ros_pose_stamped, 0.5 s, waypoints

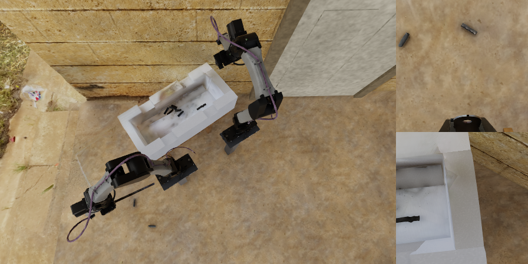R 270 -261 748, 45 -3 -89, -4 -100 1, 87. L 26 573 479, -2 15 -99, 100 1 -2, 11. Camera -211 201 1585, 27 -17 -95, -54 -84 0
right_pose: {position: {x: 0.2696, y: -0.2606, z: 0.7485}, orientation: {x: 0.973, y: -0.020, z: 0.229, w: 0.009}}
right_gripper: {position: 0.0872}
left_pose: {position: {x: 0.0256, y: 0.5729, z: 0.4793}, orientation: {x: -0.703, y: -0.707, z: -0.047, w: 0.063}}
left_gripper: {position: 0.0107}

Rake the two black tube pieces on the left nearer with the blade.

right_pose: {position: {x: 0.2696, y: -0.2604, z: 0.7488}, orientation: {x: 0.973, y: -0.020, z: 0.229, w: 0.010}}
right_gripper: {position: 0.0875}
left_pose: {position: {x: 0.0988, y: 0.4843, z: 0.5604}, orientation: {x: -0.733, y: -0.674, z: 0.076, w: -0.051}}
left_gripper: {position: 0.0000}
